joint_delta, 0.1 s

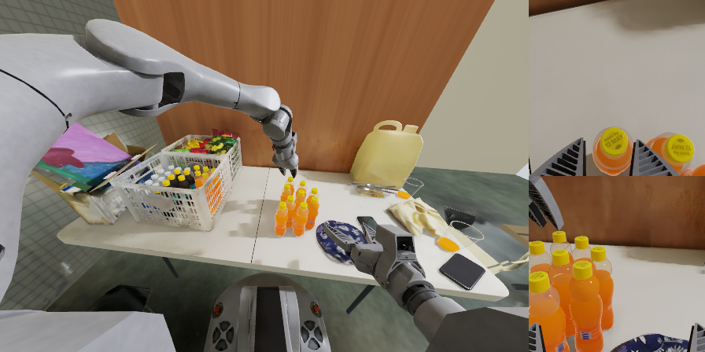R joints -144 3 8 -166 5 -24 7, 212 -252 184, 93 2 -37, 1 -100 -1, 119. L joints -42 9 120 -76 -148 33 33, 505 -106 206, 46 -25 -85, -47 -88 1, 39. Base. Camera -117 23 600, 84 -1 -55, -1 -100 1

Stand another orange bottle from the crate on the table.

L470543500449496504507501
